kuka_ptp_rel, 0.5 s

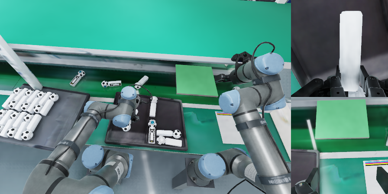R joints -72 -55 -111 -76 82 15, 382 -363 418, 48 1 -88, -1 -100 -1, 87. L joints -97 -64 -139 -67 93 14, 255 152 127, 0 4 -100, -38 -93 -4, 30. Camera -181 36 1039, 57 2 -82, 7 -100 2

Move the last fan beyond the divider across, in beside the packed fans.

L: PTP_REL {A1 -23.96, A2 -23.03, A3 17.14, A4 3.92, A5 1.48, A6 23.18}
L: GRIP(0.0)
